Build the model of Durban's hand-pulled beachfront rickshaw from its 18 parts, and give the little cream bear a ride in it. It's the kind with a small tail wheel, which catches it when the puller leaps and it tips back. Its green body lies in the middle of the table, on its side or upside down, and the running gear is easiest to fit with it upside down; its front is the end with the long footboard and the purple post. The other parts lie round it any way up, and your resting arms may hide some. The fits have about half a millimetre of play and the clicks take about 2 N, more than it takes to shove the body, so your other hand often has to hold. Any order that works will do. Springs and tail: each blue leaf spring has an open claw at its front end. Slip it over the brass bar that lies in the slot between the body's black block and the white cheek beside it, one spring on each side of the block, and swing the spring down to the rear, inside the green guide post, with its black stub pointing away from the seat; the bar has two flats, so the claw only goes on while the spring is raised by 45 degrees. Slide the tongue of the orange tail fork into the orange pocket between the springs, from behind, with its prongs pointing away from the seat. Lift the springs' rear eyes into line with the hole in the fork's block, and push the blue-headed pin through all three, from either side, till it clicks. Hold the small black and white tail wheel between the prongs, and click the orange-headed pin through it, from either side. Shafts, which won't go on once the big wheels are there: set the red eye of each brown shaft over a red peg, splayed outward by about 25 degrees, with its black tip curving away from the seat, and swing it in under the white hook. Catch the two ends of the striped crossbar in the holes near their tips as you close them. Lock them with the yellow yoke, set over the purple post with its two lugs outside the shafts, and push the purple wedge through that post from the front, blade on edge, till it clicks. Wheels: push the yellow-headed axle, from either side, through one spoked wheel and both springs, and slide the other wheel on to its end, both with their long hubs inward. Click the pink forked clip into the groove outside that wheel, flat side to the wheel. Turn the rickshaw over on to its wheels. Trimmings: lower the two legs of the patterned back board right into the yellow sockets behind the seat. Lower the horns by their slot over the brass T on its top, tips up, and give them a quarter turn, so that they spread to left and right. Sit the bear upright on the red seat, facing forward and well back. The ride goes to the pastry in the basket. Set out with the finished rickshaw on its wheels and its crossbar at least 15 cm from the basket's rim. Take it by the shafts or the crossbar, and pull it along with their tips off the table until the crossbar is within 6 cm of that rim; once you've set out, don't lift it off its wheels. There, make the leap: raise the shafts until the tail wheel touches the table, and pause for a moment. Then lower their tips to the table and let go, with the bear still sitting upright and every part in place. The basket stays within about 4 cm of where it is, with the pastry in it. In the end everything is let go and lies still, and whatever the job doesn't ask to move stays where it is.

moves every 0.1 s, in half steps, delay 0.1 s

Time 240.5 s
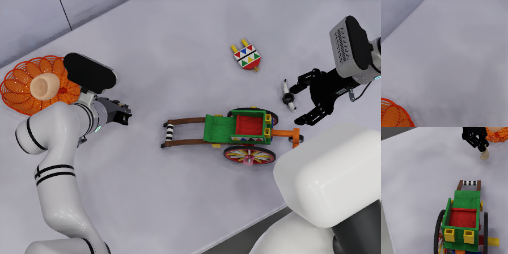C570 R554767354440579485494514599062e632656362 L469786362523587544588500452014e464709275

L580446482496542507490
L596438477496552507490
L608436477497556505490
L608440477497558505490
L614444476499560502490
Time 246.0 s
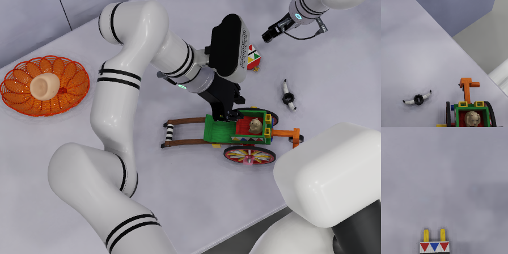C570 R549783399486597522586501551062e599666370 L526752347550586496488502401023e475689300

R447542472
R456530477
R478514490e492534493
R494506494e506524497
R504504500
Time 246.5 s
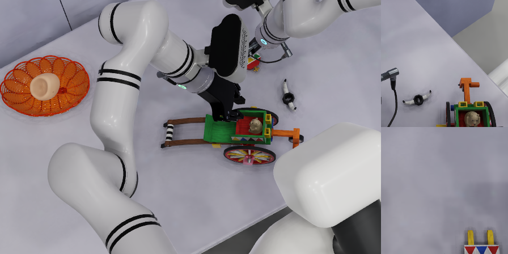C570 R537791394485597522585501553062e589677369 L526752347550586495488502401023e475689300

hold
hold
hold
R497520505
R495542509
R496538502
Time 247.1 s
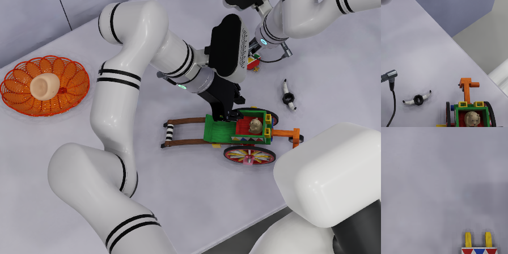C570 R537794395486596522585500553062e589680368 L526752347550586495488502401023e475689300

R498524496e506544490
R496514500e510540490
R504518500
R504512498
R498504499
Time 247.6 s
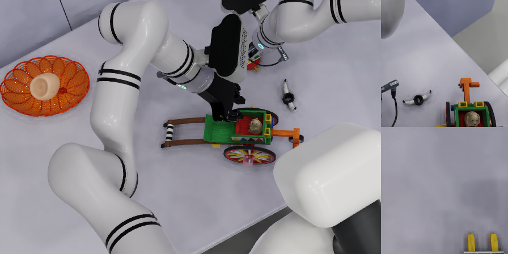C570 R537799395486597522585501553062e590688366 L526752347550586495488502401023e475689300

R497502501
Re505514496
Re505514496
R504504498
R500502500501500498460
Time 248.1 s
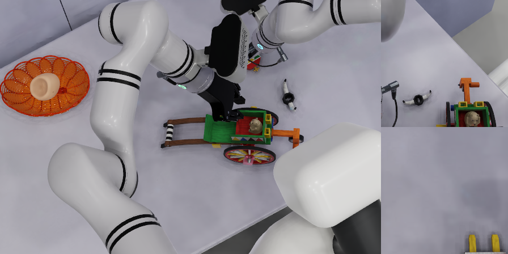C570 R536800395486597522585501553062e590690365 L526752347550586495488502401023e475689300

R497500501500500500460
R497500501500498500460
R502500501500500500460
R502500501500500500460
R500500500500500500460
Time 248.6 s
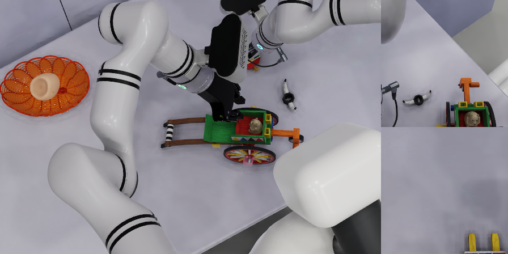C570 R536800395486597522585500553048e590690365 L526752347550586495488502401023e475689300

hold
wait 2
R500492500
R501484498
R501470503
R500458504
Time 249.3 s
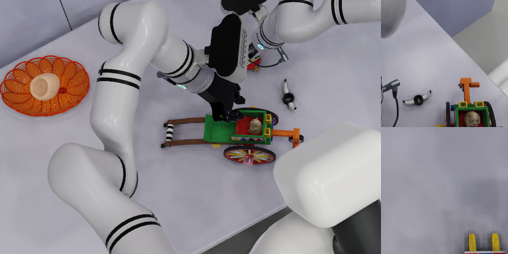C570 R536798395486597521585501553048e592688366 L526752347550586495488502401023e475689300

R500440493497514510490
R499428481496528519490
R507408467490548533490
R510394455484562544490e625474501
R516396452476568549490e635492483
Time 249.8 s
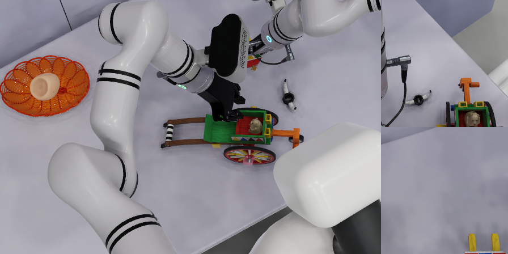C570 R535780387473594520594521527047e604680368 L526752347550586495488502401023e475689300

R520408449472570548490
R520426445466568547490
R512432440460564549490
R515448439454562547490
R514456436451560548490e599562400
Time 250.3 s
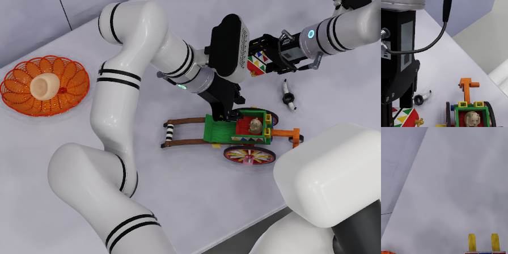C570 R536758372444581518571558459047e634682358 L526752347550586495488502401023e475689300

R512472435444558549490e590572381
R510482432437556549490
R510494432432552546490
R505500431431548548490
R505512443435540541490e532508412
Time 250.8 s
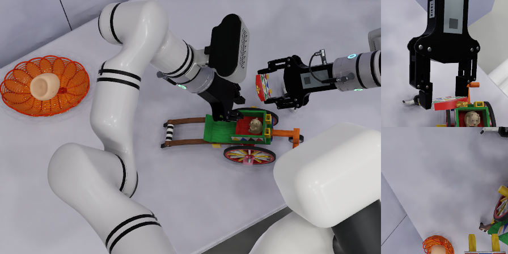C570 R537751355421560513516540410047e653694332 L526752347550586495488502401023e475689300

R508518454442534533490e518506437
R504522470453526526490
R503526479461520519490
R498512487477512512490
R497502494491506504490
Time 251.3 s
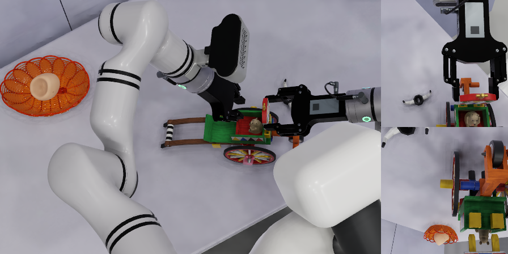C570 R539756346411545510490502401047e656699315 L526752347550586495488502401023e475689300

hold
hold
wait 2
R500500500
R502502501501498498490
R503506499
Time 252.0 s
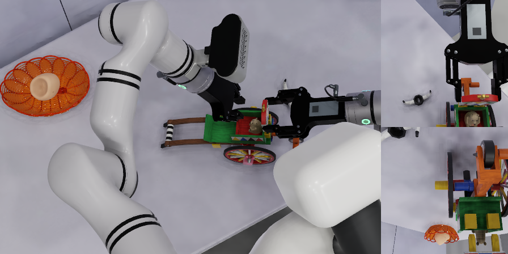C570 R538757346411545510489500401047e656700313 L526752347550586495488502401023e475689300

R503510499
R503512499
R502510501
R502508501
R502508501
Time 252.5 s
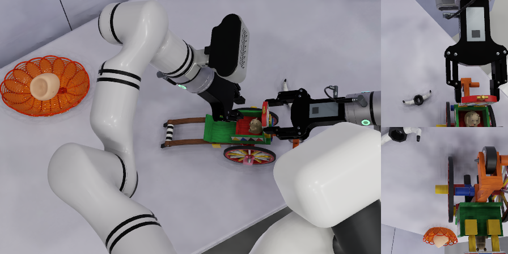C570 R539758346411545510490501401047e655700313 L526752347550586495488502401023e475689300

R503512499
R504514500
R504512500
R502512501
R502514501
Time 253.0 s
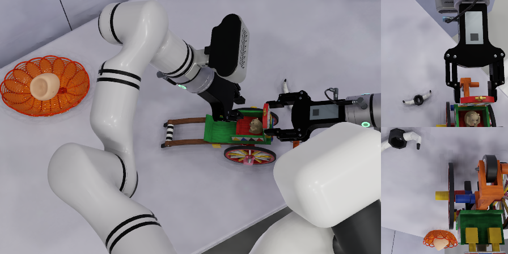C570 R540761346411545510490501401047e654702311 L526752347550586495488502401023e475689300

R503512499
R503506499
hold
hold
hold
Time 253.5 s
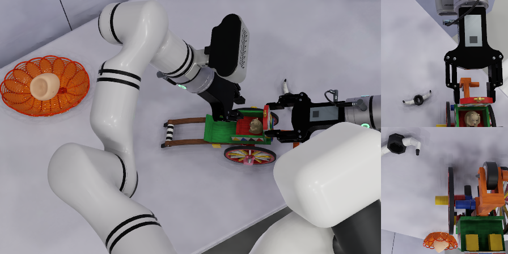C570 R540763345411545510490501401047e654703310 L526752347550586495488502401023e474689299

R500502500499502502514 L476494486
R500502500500500500509 L453486473
R510496499500500500508 L424480456
R519490499 L411474446
R532484497 L413478447
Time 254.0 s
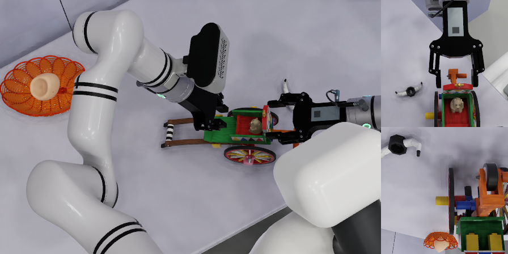C570 R540763346411545510489501401055e654703309 L519750342551586495487502401023e468690295

R540480495 L424480456
R530494504512488486500 L443484467
R516506512525476473500 L458488476
R512516528542458460500 L480494486
R516524532550444453500 L493498496
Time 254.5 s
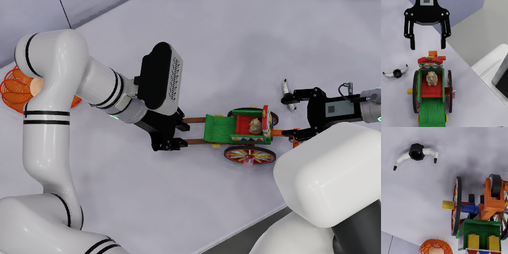C570 R547761346417555505501511401055e657694317 L501745331550586495488502401023e458689285

R517528542553432452463
R516532540548428454463
R515538541539426456475
R513540538533424459493
R509542536525424461500e395502585
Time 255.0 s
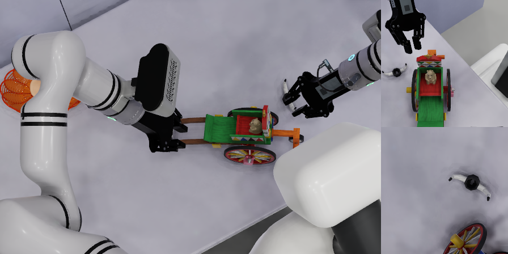C570 R552770354443582492558533425020e647682349 L501745331550586495488502401023e457689285

R508546530519420463500e383514571
R507552527510418467500
R507554525503418467500
R503550518498430471500
R498544511495438476500
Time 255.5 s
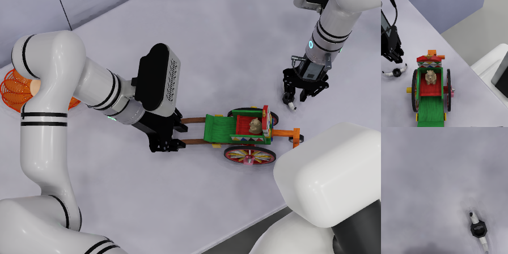C570 R558784365488597480599512496020e615684366 L501745331550586495488502401023e457688285

R500538507494454483500
R498530503494466487500 Le493490496
R499516497495484493500 Le493490496
R497506494
R499502495
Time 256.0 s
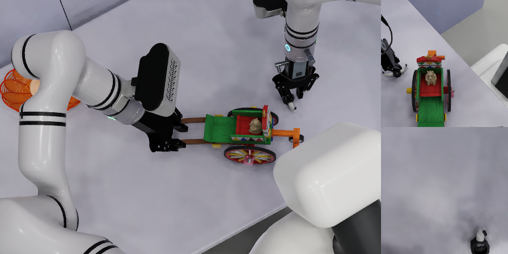C570 R558791368506597475597500526020e595689366 L501745331550586496488502401023e457687284

R500502496
R500500496
R500500496
hold
hold
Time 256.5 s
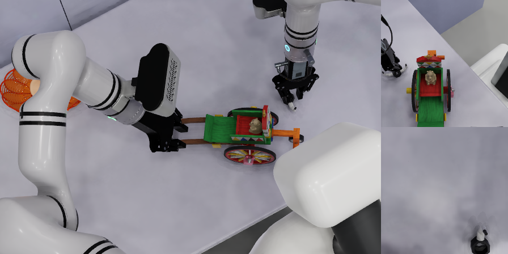C570 R558791367507597475597500526020e595689366 L501745331550586495488502401023e457687284

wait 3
R501516494
R503530490
R503540490
R504542493
R503528495
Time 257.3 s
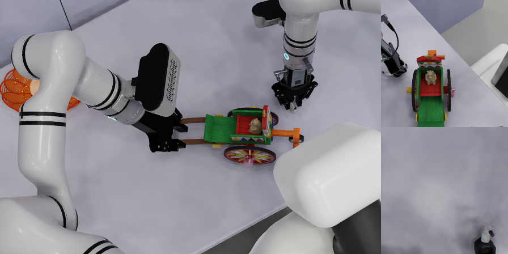C570 R558796365507597475596500527020e594692365 L501745331550586495488502401023e457687284

R503510499
R500502504
R500502504
R500502504
R500502504
R501502503500500500480
R500502500500500500480
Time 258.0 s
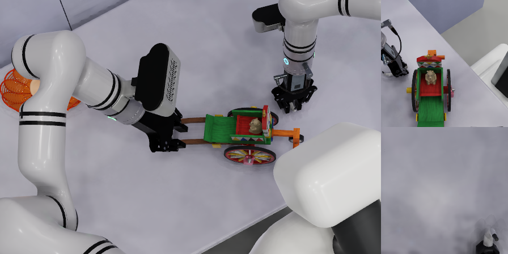C570 R559800364507597475596500526020e594694364 L501745331550586495488502401023e457687284

R500500500500500500490
R498500499500500500493
R500500500500500500493
R500500500500500500493
R500492500 L488478500
R500484500 L476456502
R501468503 L473454503
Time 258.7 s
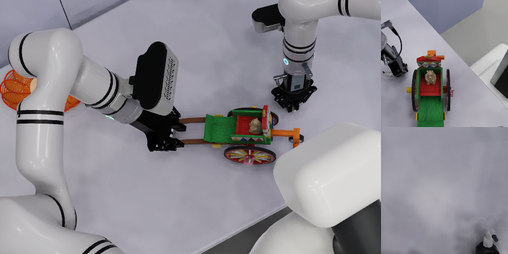C570 R559799364507597475596500527008e594693364 L499742331550586495488502401023e456686285

R501458503 L478462501
R514446512500476507493 L488480500
R528440519499452513493 L497492501
R535432523501430519493
R535424520500412523493
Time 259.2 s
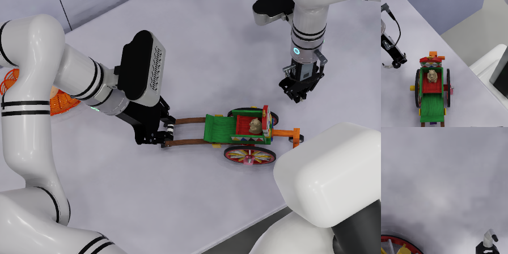C570 R561787366506597476586507551008e601686367 L496736332550586496488502401023e455681285

R527424518500406523493 Le495488497
R525428517501406522493 Le493486496
R516434509501406522493e537470500
R511438504502406520493e532476497
R506446501503404518493
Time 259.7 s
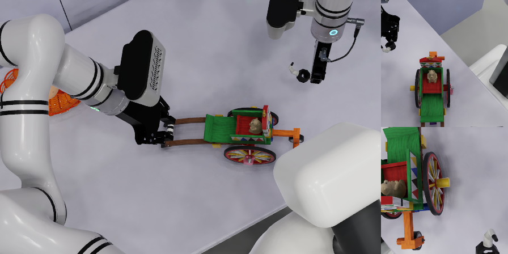C570 R566769369504598481512519598008e611675369 L496736331550586496488502401023e455680285

R502448501503404518493
R493452496504404516493
R491456492504404516493
R482462487503402515493
R478464487504402514493e490498501
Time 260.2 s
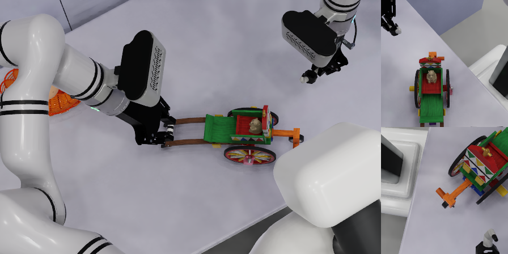C570 R564757368502599487427511568008e614670369 L496736331550586495488502401023e455679285

R470468480506402513493e482504503
R467476476506402513493
R460482472506400510493
R454484471506400510493 Le495490497
R447488467507400508493 Le495488497
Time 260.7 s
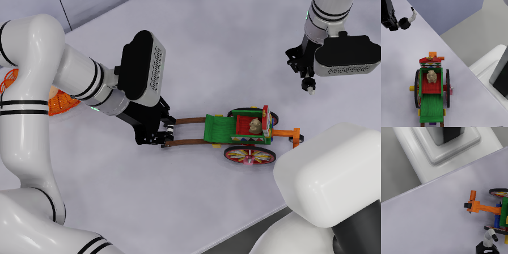C570 R555751362500600493402499483008e608669370 L496736331550586495488502401023e455679285

R444492465507402508493
R438498459508400507493
R436504456509400505493e425520494
R436508456507412504493e425522489
R438510459505424503493
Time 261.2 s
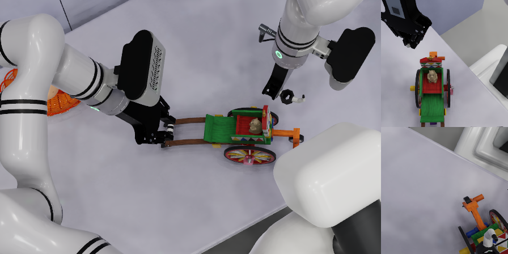C570 R540750353498600498453497412008e593671370 L496736331550586496488502401023e454678285

R451514469505446503493
R458514473503464502493
R477510484503482499493
R490502494
R500500500
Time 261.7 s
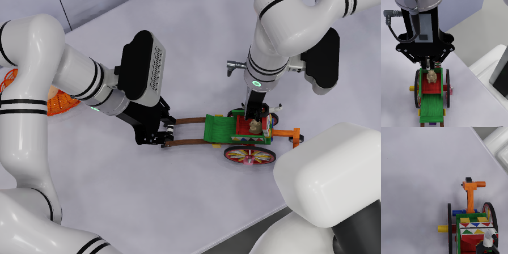C570 R530753346496600500488500401008e582673367 L496736331550586495488502401023e454678285

hold
hold
R503506502
R503512502
R504512500
R502510497
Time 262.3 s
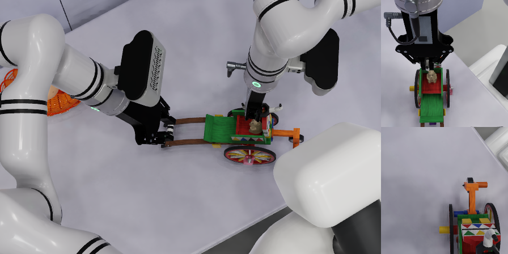C570 R531754347497600501488501401008e582674367 L496736331550586495488502401023e454678285

R501508498
R501508498
R503508499
R501508498
R501508498
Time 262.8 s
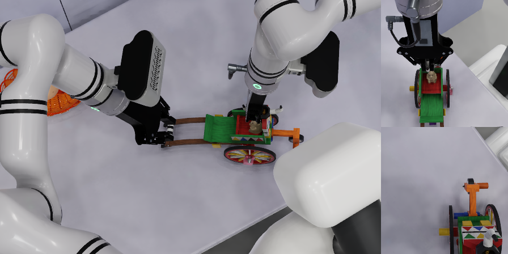C570 R531756347497600501488501401008e582675367 L496736331550586495488502401023e454678285

R502508497
R501506498
hold
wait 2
R500500496496484500493
R500500493491470499493
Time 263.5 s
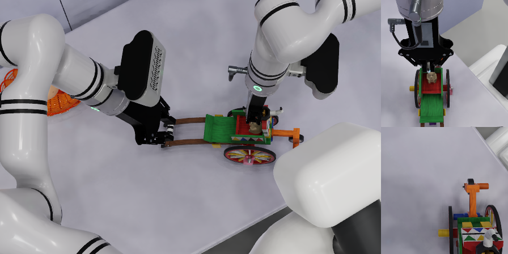C570 R532757346497600500491500400008e583676367 L496736331550586495488502401023e454678285

R501500491490468501493
R501500494490468501493
R502500492491468499493
R502498492493468500493
R503498490490466501493
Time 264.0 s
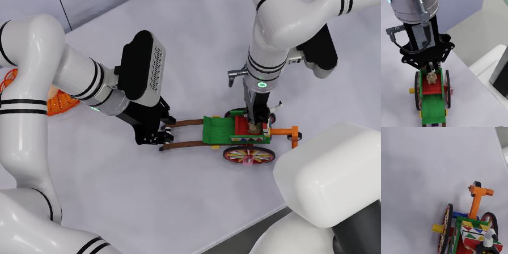C570 R532757345498600492522493403008e584676367 L496736331550586495488502401023e454678285

R502498492490468501493
R504498493491468499493
R503498490491466499493
R503498490491468499493
R505498491490468501493
